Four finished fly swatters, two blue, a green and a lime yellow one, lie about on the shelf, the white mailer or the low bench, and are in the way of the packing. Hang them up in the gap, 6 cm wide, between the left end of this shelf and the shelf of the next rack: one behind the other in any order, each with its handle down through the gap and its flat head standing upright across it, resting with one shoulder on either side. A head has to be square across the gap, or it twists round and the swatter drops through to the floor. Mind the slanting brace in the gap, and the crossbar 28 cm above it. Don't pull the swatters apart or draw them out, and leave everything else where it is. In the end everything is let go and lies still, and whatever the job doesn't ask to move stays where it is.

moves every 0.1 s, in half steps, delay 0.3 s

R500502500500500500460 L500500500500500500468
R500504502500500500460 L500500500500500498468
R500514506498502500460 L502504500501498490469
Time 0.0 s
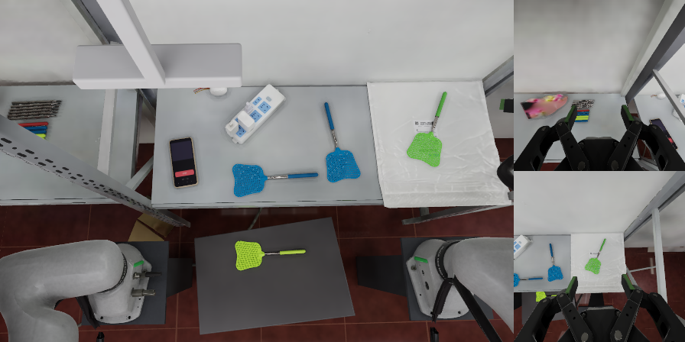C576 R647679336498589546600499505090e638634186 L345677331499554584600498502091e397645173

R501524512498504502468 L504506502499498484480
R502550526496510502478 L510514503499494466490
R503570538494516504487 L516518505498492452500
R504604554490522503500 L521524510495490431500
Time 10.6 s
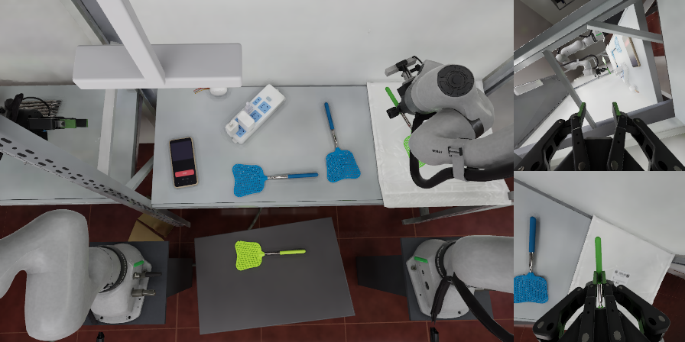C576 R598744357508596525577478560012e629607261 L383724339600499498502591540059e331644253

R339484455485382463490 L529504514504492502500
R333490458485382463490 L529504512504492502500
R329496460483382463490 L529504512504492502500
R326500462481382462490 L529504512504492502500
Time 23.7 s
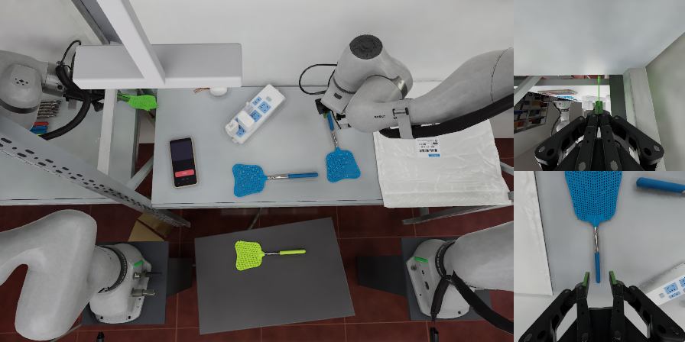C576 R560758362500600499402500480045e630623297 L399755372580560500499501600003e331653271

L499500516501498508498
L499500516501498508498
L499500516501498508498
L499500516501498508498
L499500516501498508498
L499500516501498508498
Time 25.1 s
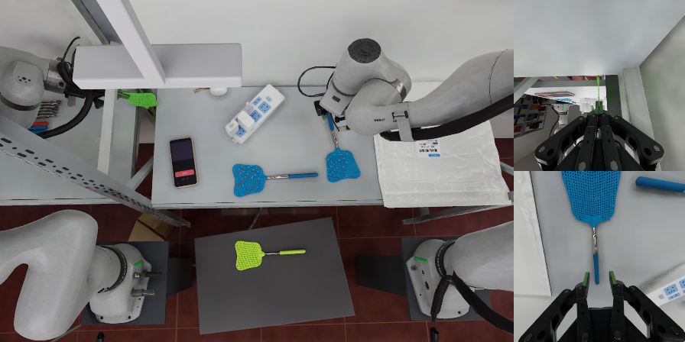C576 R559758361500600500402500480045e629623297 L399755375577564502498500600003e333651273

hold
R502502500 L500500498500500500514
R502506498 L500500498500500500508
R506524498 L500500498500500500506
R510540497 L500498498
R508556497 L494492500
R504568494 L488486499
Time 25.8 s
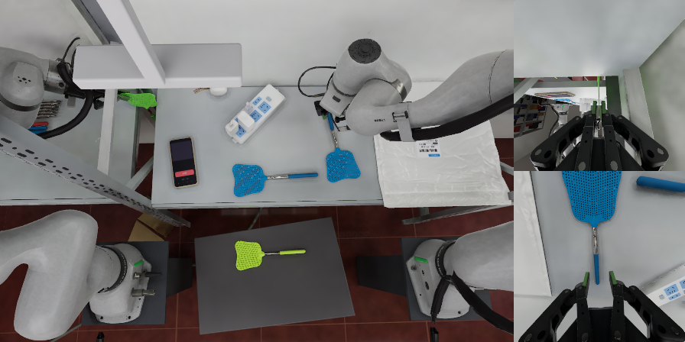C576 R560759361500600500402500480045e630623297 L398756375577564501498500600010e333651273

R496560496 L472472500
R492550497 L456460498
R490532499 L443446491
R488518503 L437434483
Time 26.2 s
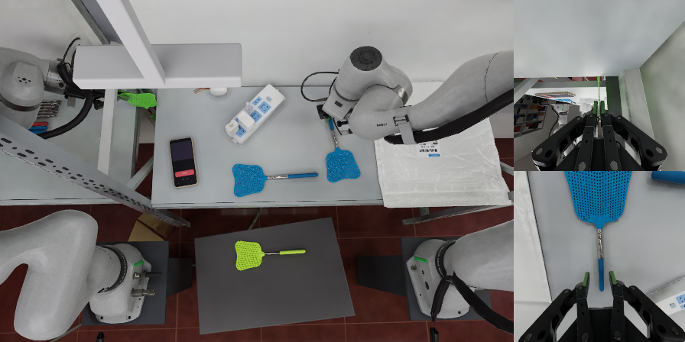C576 R563766361501600501402501480045e630625300 L398755375577564502498500600010e333650272

R488508505 L440432473498504496500
R490506505 L444434469498504494500
R489504507 L462446473498504494500
R491504507 L480456478500504494500
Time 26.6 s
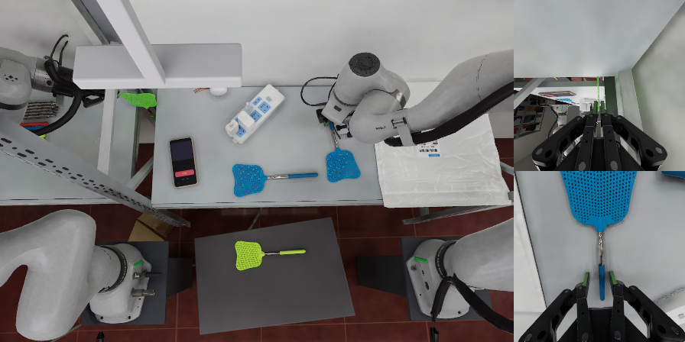C576 R563770360500600500402500480045e629627302 L388749374576565503496500600010e333647268

R491504507 L495466486500506494500
R491504507 L503472488501506492500
R491504507 L505474490501506492500
R491504507 L505476490501506492500
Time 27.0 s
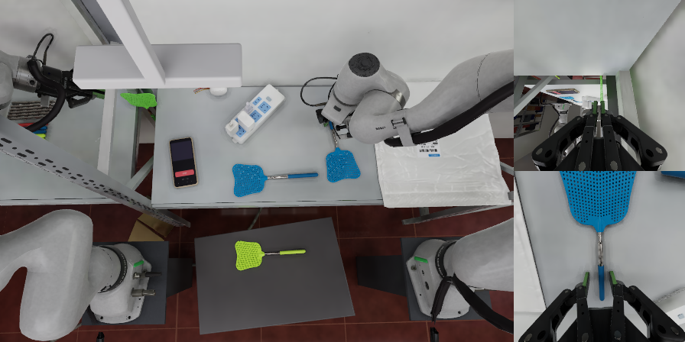C576 R563770360500600500402500480045e629627302 L383746372575566503495501600010e333645265

R492504505 L505476492501506492500
R492506503 L503476492501506492500
R494504502 L503476492503504492500
R498504502 L502476494503504492500
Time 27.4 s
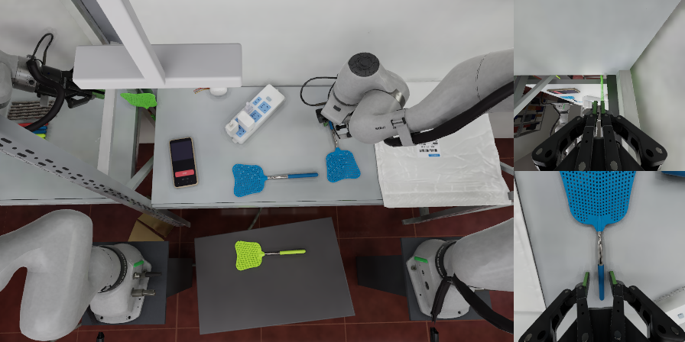C576 R562770360500600500402500480045e629627302 L384746371575566502496501600010e333645264

L502476494503504492500
L502476494503504492500
L502476494503504492500
L502476494503504492500
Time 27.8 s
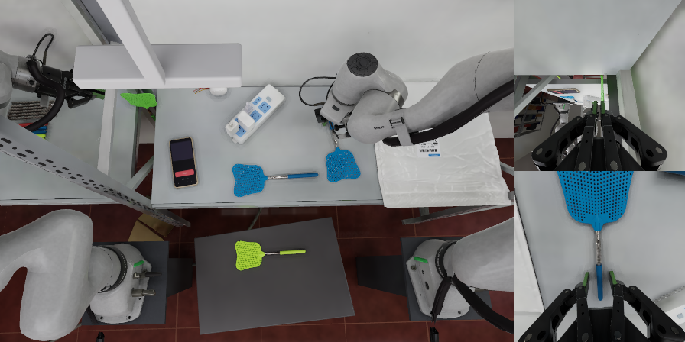C576 R562770361500600500402500480045e629628303 L384746371575566502496501600010e333645264

L500478494500504494500
L498484494
L498492498
L500496500
hold
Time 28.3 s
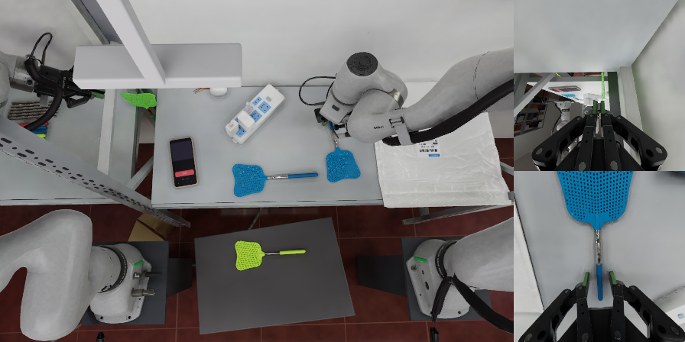C576 R561770361500600500402500480045e629628303 L384744371577564502497500600010e333645264

hold
hold
hold
hold
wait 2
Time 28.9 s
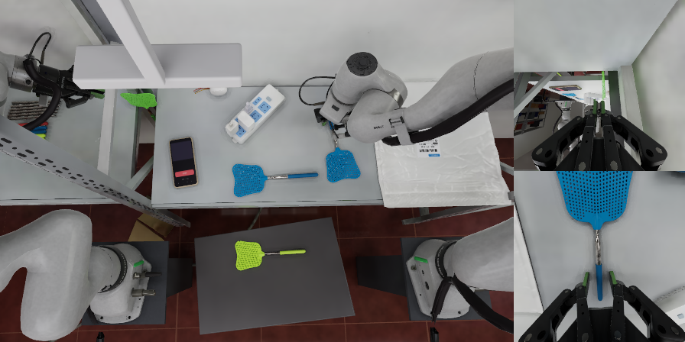C576 R561770361500600500402500480045e629628303 L384743370578563501498500600010e333645263

hold
R500500500500500500460 L502500500500500500540
R500500500500500500460 L502500500500500500540
R500500500500500500460 L502498496496498498540
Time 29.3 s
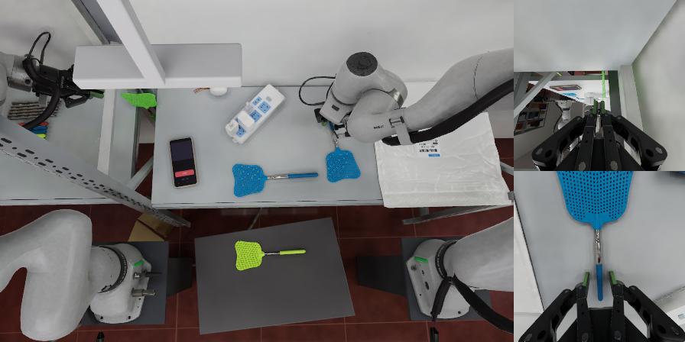C576 R561770361500600500402500480045e629628303 L384743370578563501498500600010e333645263

R500500500500500500468 L503496492494496496536
R500500500500500500478 L505494486489490491527
R500500500500500500487 L504492478483486487518
R500496500500500500488 L505490468473480482509
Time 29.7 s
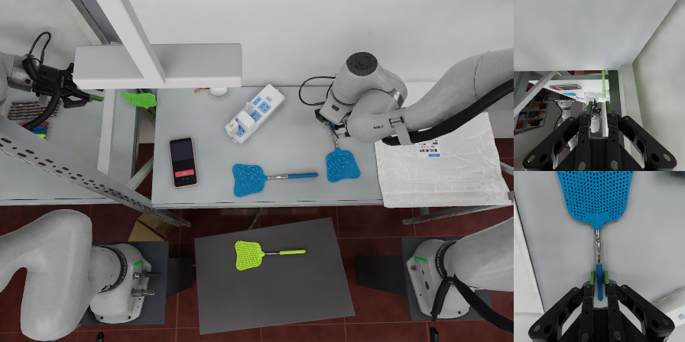C576 R561770361500600500402500480013e629628303 L385743370578562501498501600041e333645263

R500492500500500500488 L505488460468478479500
R500476500 L510488455464476477500
R500460500 L512490453462476477500
R498432496500502500490 L512490453460476475500
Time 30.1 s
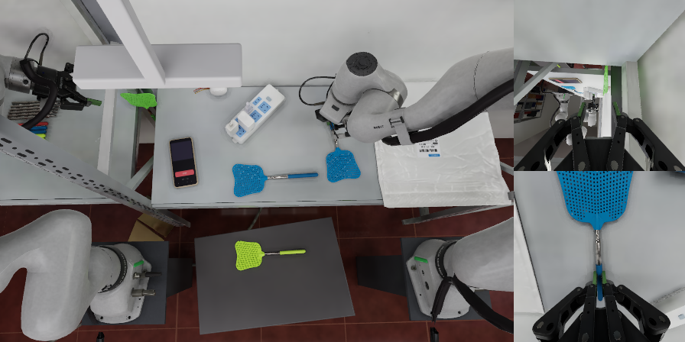C576 R561770361500600500402500480012e629628303 L386739367584554501490513599059e332645261

R497408492 L512490453460478475500
R489390483502512502490 L514490453458480475500
R482384476502520502490 L514488453458480475500
R463396463506536502490 L514488453456482474500
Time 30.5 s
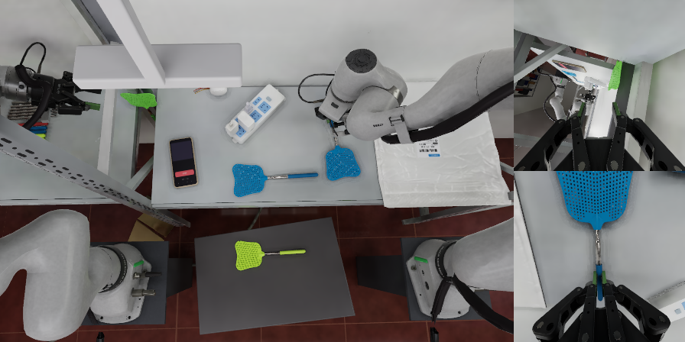C576 R560763362500600501402501482012e628625299 L387736361590543501483532593059e331645258

R446410449508554501490 L514488453456482474500
R421434433512574503490 L514488453456484474500
R402452422514590505490 L514488453454486474500
R392468419513598509490 L516488453454488474500
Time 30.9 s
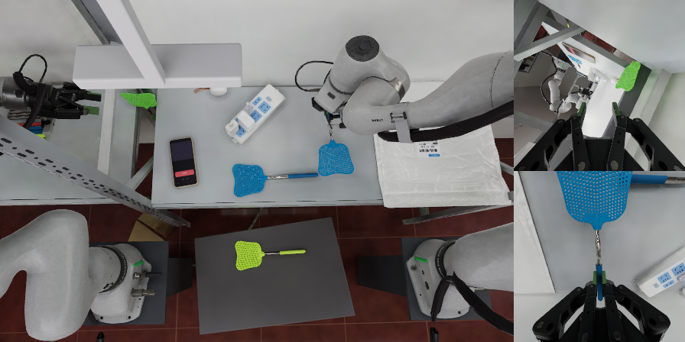C576 R552749360500600505400499502012e626620291 L389733356595531501482552583059e330646255

R424480442511576509490 L511494465465492481500
R425486454513576509490 L511494465465492481500
R450488478513558509490 L510498475473494488500
R430488474515568513490 L513496469469494483500
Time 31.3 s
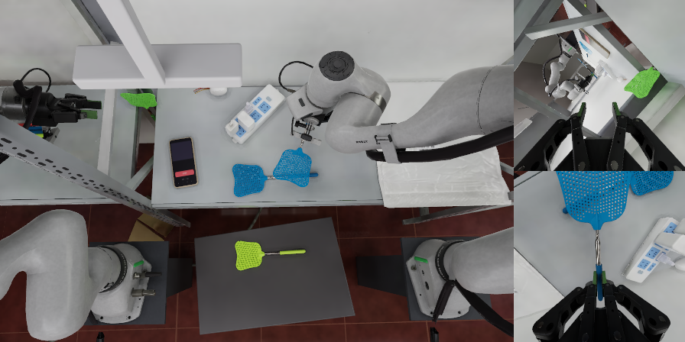C576 R536745349500600509408496540012e620617286 L390730351598521501485567573059e330646253

R441490481511554513490 L510500475475494488500
R418490471513566515490 L511496467469494483500
R434494479511552515490 L508498473475496488500
R414496469513564517490 L517496469471496484500
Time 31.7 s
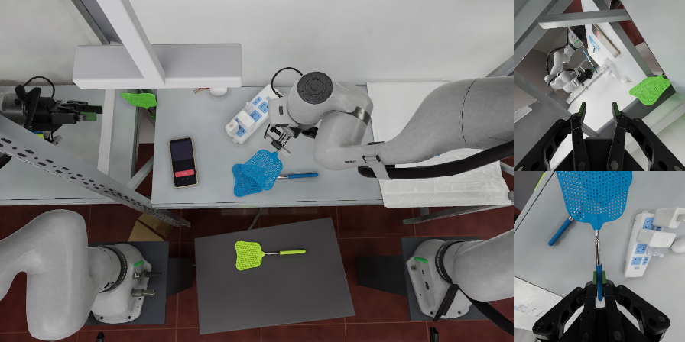C576 R527743343501599516426490567012e614617283 L391728348599514501488576564059e330646252

R432500476509552515490 L514500475479496488500
R412500469511566519490 L522498472473496486500
R434502479507552515490 L518500475479498488500
R414500469509566519490 L538498475477498488500
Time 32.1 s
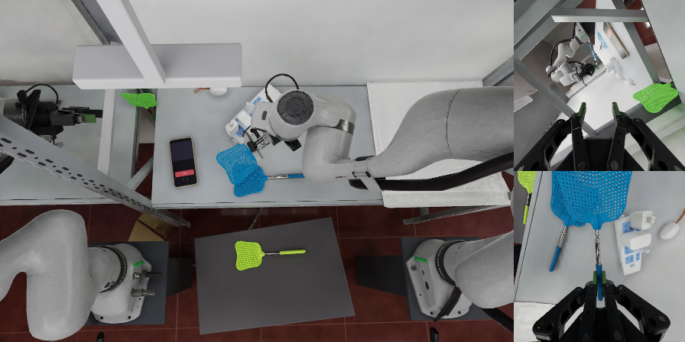C576 R514742337499597523454479586012e608619281 L393727345600507502493583555059e329646251

R434500479507550515490 L532502480483498493500
R412500469509566519490 L548500480481498490500
R435502479507550515490 L537504485484498495500
R410500469510566521490 L563506487486498497500
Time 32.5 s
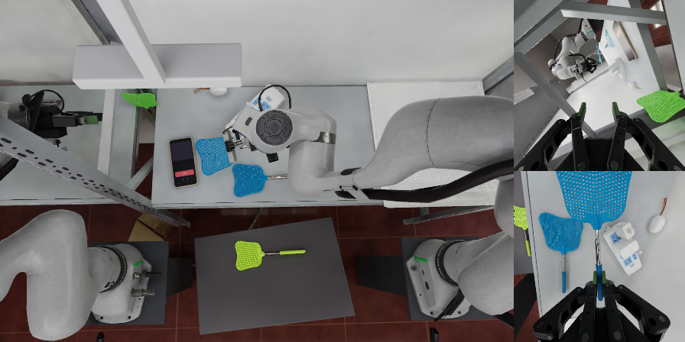C576 R503741332498596528484472595012e602621280 L396726343600502501497587549059e329647250

R391500459512582529490 L587508493486498499500
R374498450513592535490 L611510497488498501500
R364500445513594537490 L623512498490498501500
R377502454511584535490 L618514500492498503500
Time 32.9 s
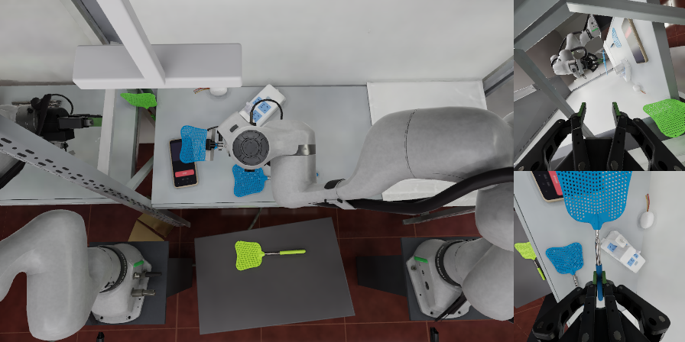C576 R490740326498594534522467592012e594625277 L404724342600498501501589546059e330646251

R392504465512574531490 L610514499494496504500
R419508483508556523490 L592514499496496504500
R440508493507542517490 L576514498
R462508503503526510490 L558514501
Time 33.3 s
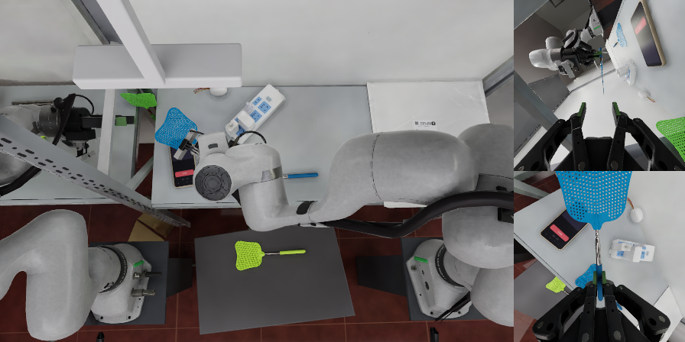C576 R473738316497591541563470571012e584631273 L421724342600499500501590543059e330646254

R477508508502516506490 L544512502
R489508509500508502490 L532512501
R497506508 L522512502
R500506506 L518512501
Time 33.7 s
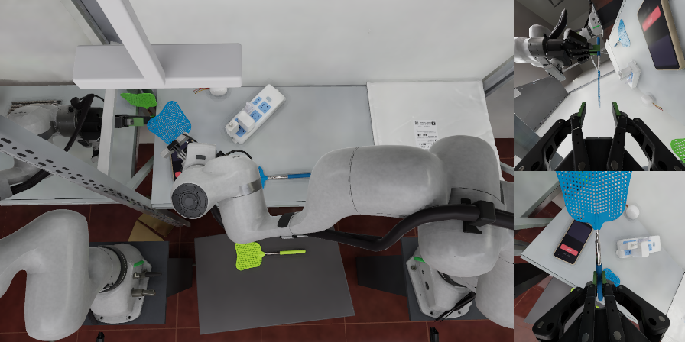C576 R467739315497590544574473561012e579635272 L428724342600499500501590543059e331646256

R502506504 L514512501
R502506502 L514512501
R502506502 L514512501
R502508502 L514512501
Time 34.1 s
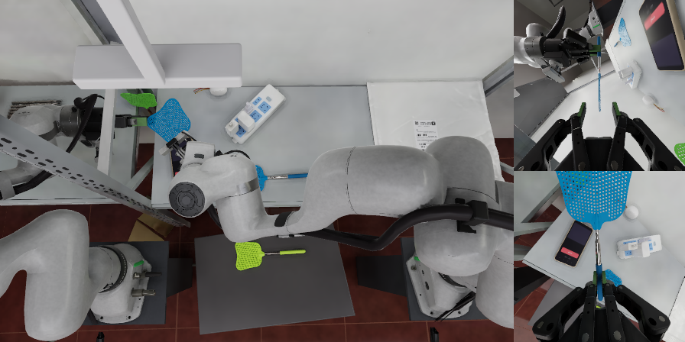C576 R466739316497590544576473560012e578636272 L429725342600499500501590543059e330646257

R502508502 L514512501
R502506502 L512508499
R500506502 L508504499
R500504502 L504502500
R502504502
R502504500
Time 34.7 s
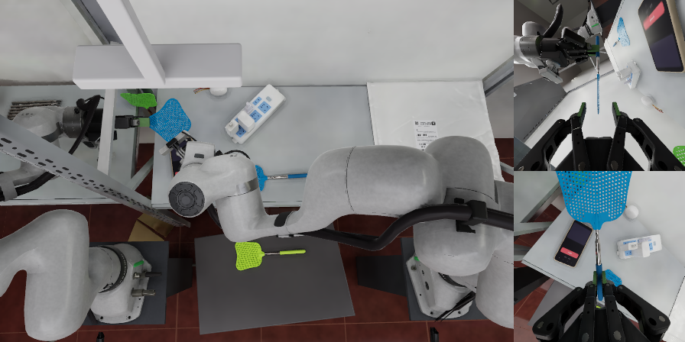C576 R466739316497590544576473560012e578636272 L431726342600500501500591542059e330647257

R502504500
R502504500
R502504500
R502504500
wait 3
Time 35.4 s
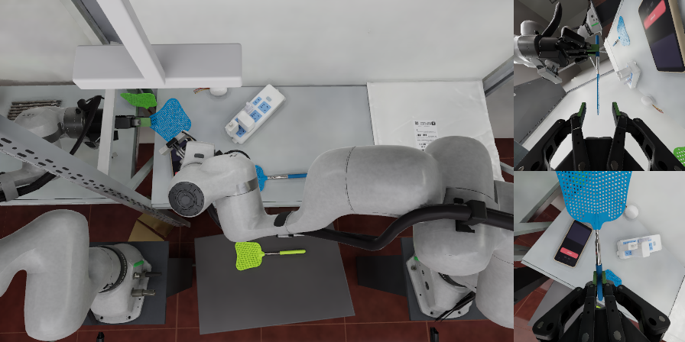C576 R466739316498590544576473559012e578637272 L431726342600500502499591542059e329648257

hold
hold
L498498498500500500460
L498498498500500500460
L500500498500500500460
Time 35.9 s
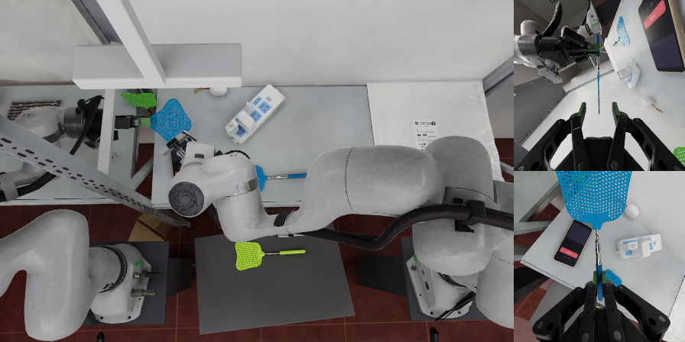C576 R466740316498590544576473559012e578637272 L431726342600500502499591542058e329648256

L500500498500500500460
L500500498500500500464
L500500500500500500474
L500500500500500500484
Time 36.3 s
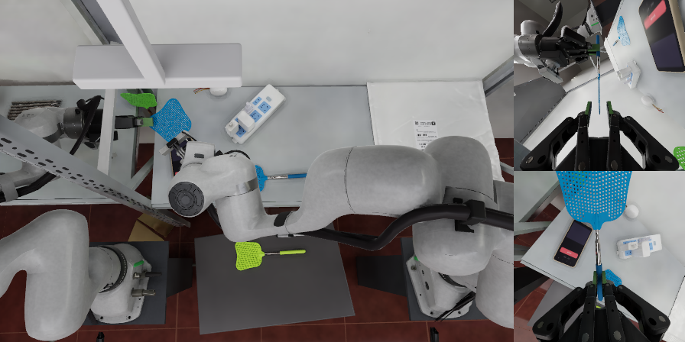C576 R466740316498590544576473559012e578637272 L431726342600500502499591542027e329648256

L500500500500500500494
hold
hold
R500500500500500500533
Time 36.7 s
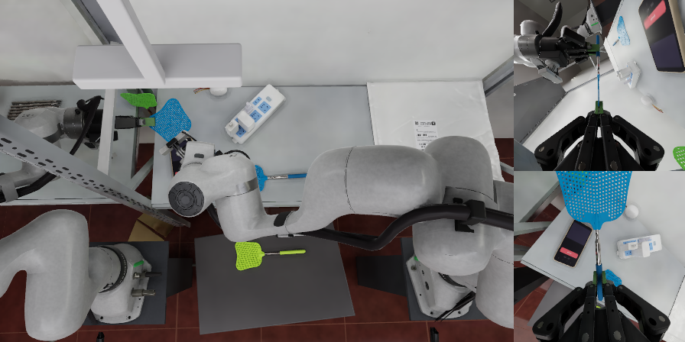C576 R466739316498590544576473560012e578637272 L431726342600500502499591542003e329648256

R500500500500500500533
R500500500500500500532
R500502500500500500523
R500502500500500500513
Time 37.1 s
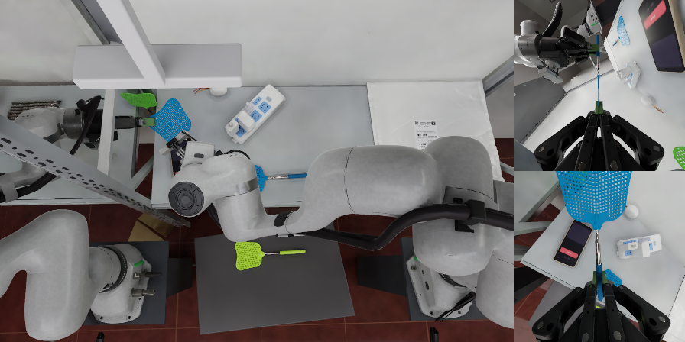C576 R466739316498590544576473560027e578637272 L431726342600500502499591542003e329648256

hold
hold
hold
hold
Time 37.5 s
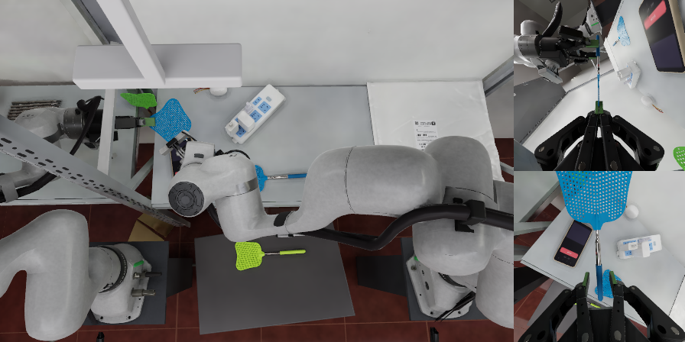C576 R466739316498590544575473560045e578637272 L431726342600500502499591542003e329648256

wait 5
R500494498
R500490496
R505480486 L496500500
R510470479 L492498501
R522462456498496498500 L466496503508500501498
R533456436498492496500 L439492505516502499498
R554470408497486492500 L397486506528502500498
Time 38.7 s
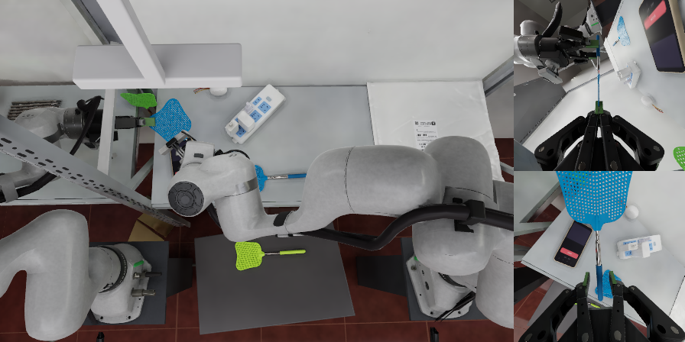C576 R466738316497590544575473560045e578636271 L430726342600500503499590543003e329648255

R573486386495482490500 L363480507536504499498
R593516365493478485500 L337480509542504499498
R608538352491472485500 L325480508548504498498
R615560345491468485500 L326484514556504499498
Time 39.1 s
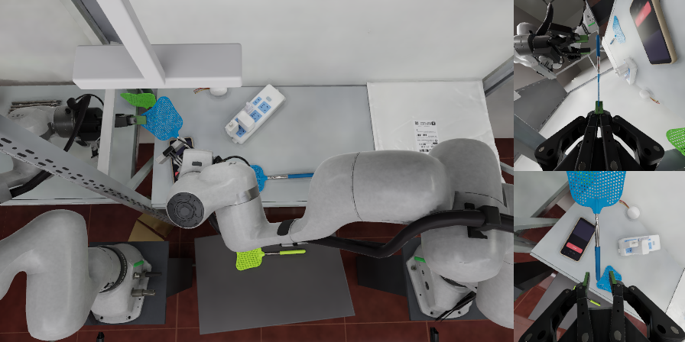C576 R467735306497590543571472564045e580633269 L420724343600501504497586552003e328648251

R619574345489466485500 L332484519564506499498
R620586357491464485500 L341488527574508500498
R617594369491462487500 L347488534582508501498
R613608393493460489500 L352492538586510501498
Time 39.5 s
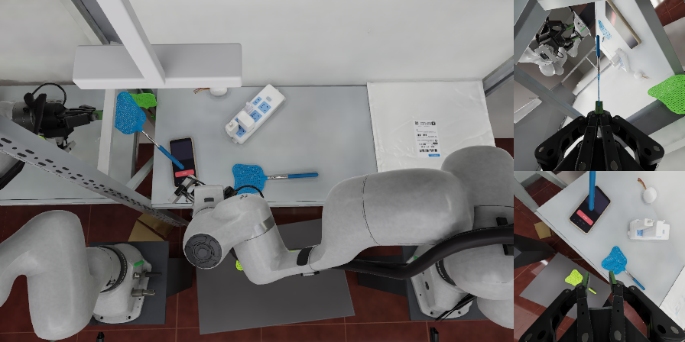C576 R479744284499592540558468575045e584628264 L393721346600503505495568573003e326652244

R611618413493458489500 L358492541588510501498
R610636435491458489500 L394500542578512506498
R604650448489460489500 L429506540567512509498
R600666458489460489500 L497520534547514518498
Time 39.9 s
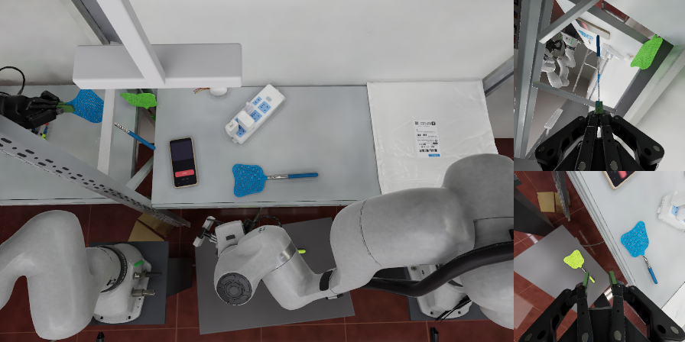C576 R494761266500593536539467586045e584627261 L371720350600504506493532594003e322661242

R597674462489462489500 L548530528532514525498
R591676463489466491500 L590542523517512534498
R585674461489468493500 L617552521509510541498
R573664462488474495500 L625562518504508548498
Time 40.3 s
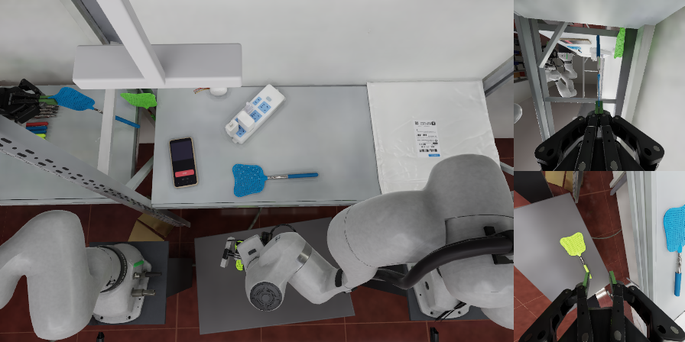C576 R510788260500595532514468594045e577635263 L366723357599512505495503600003e320668244

R559656465488478497500 L621570514499506556498
R535634469490484499500 L607578513497506560498
R520616474492490501500 L593584512495506564498
R506586476494496504500 L571590514495504562498
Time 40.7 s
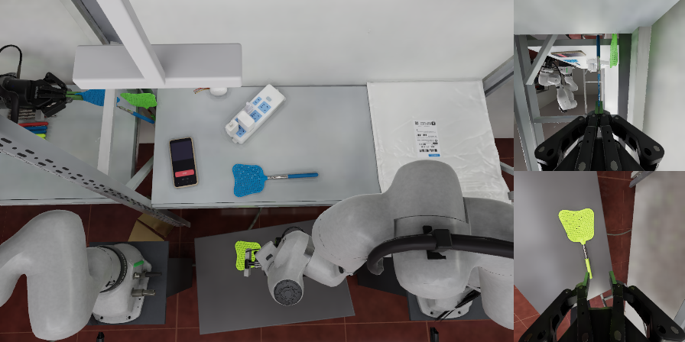C576 R523813257500596529497471596045e567648263 L385730363596529505496499600003e322664249

R500562478494500504500 L555592514493504558498
R496536480494502504500 L533588511494504550498
R495520482494502505500 L517586509495504542498
R497508484494504505500 L500576504496502530498
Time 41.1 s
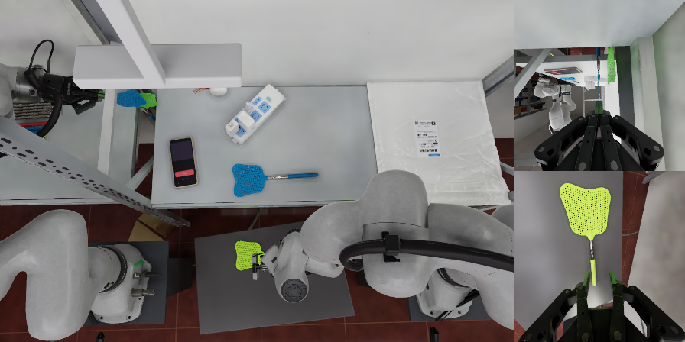C576 R525825256500596529492472596045e562658262 L397739366587549504496498600003e325656256

R501502484494504505500 L490566501496502522498
R503500482494504504500 L484554499497502516498
R505498482494504504500 L484546499497502514498
R505498482494504504500 L486534501499502512498
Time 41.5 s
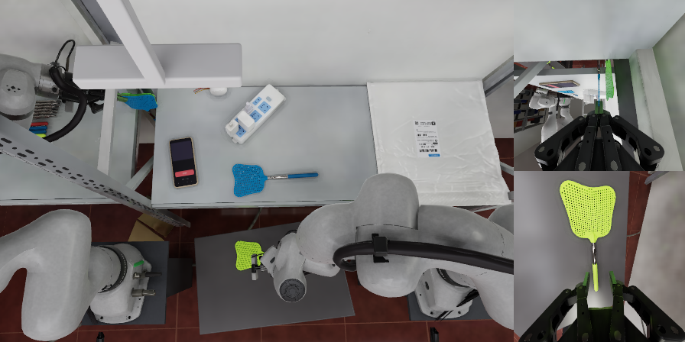C576 R524828256500596529492472595045e561662262 L401748368580560503497499600003e329652263

R507498483494504504500 L488526503499502510498
R508498481494504504500 L490520503499504510498
R508498481494504504500 L490518501499504510498
R507498483494504504500 L490518503499504510498
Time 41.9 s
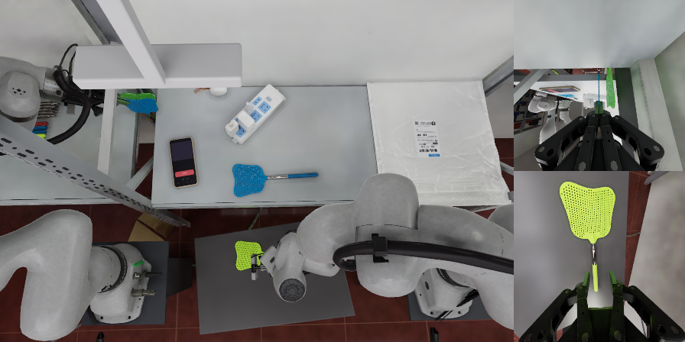C576 R524828256499596529492472595045e561662262 L401751368579561503497500600003e329652264

R507498483494504504500 L488518503499504510498
R507498483494504504500 L488518503499504510498
R507498483494504504500 L488518503499502510498
R507498483494504504500 L488518503499502510498
R507498485494504502500 L488518503499502510498
R509498491 L488518501499504510498
R508498495 L490518501499504510498
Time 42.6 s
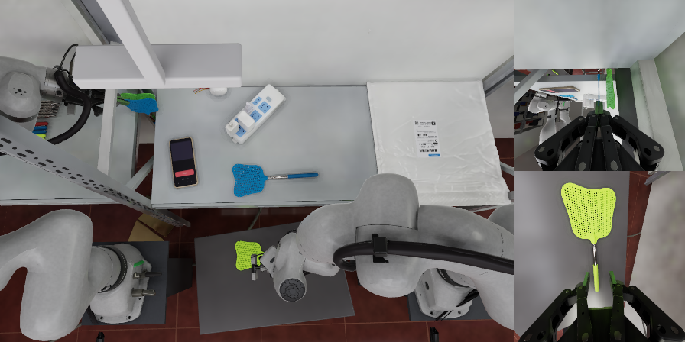C576 R523828255499596527492473596045e561662262 L401751368579561503497500600003e329652264

R508498497 L490514501499502508498
R508498499 L490512503499502508498
R508496499 L490512501499502508498
R508496499 L490512501499502508498
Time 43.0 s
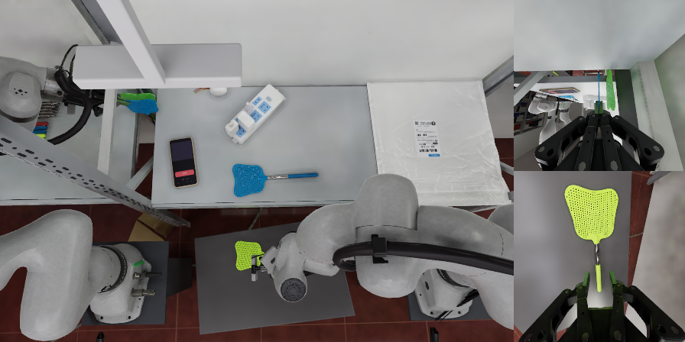C576 R523828254498597526493474596045e561662262 L401752368579562502497500600003e329652264

R506496498 L490512501499502508498
R504496500 L490510501499502508498
R504496500 L490510501499502508498
R504496500 L490510501499502508498
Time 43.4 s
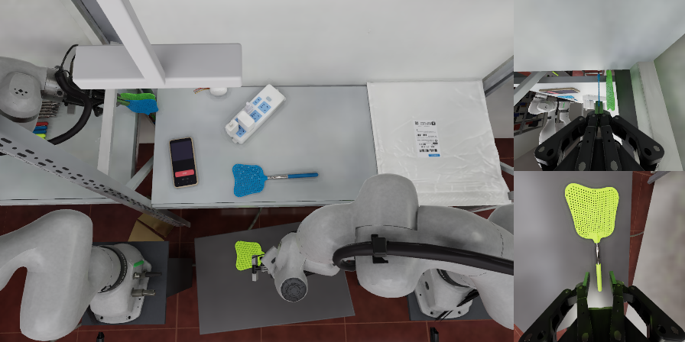C576 R524828254499597526493474596045e561662262 L400752368579562503497500600003e329652265

R504496500 L490510501497504508498
R502496500 L490510499497504508498
R502496500 L492510499498502506498
R502496500 L492508499498502506498
R502496500 L492508499
R502496500 L494508500
R502496500 L494508500
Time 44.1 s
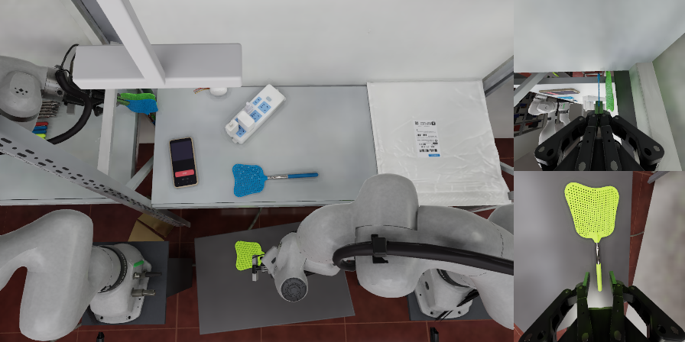C576 R525828254499597525494475597045e561662262 L400753368578563503497500600003e330651265

R502496500 L494508500
R502496500 L494508500
R500496500 L494508500
R500494500 L494506498
R500494500 L496506498
R500494500 L498504496
R500494502 L500502496
R500494502 L500502496
R498494502 L500502496
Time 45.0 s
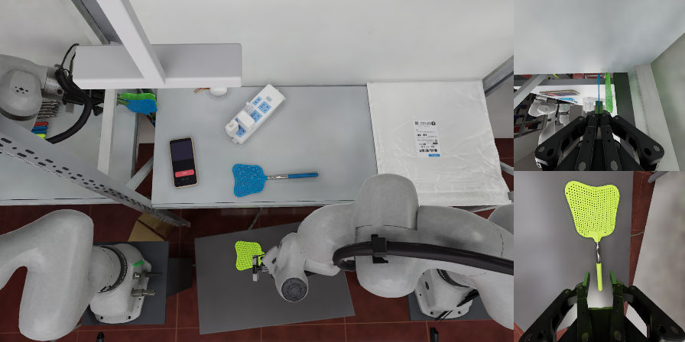C576 R525828254499597525494475597045e561662262 L399753369577564502498500600003e330651266

R500494502 L500502496
R500496502 L502502496
L502500496
L502500496
L502500496
R500500502 L502500496500502500514
R502502502 L502500496500502500508
R505520506 L502500496500502500506
R507536509 L500498496
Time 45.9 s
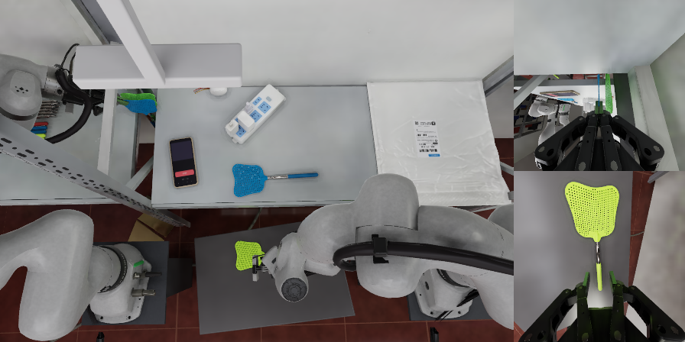C576 R525828254499597525494475597045e561662262 L399754369576564502498500600004e331650266

R509554511 L492492495
R507572511 L486488497
R499570508 L470474496
R490566505 L456462494
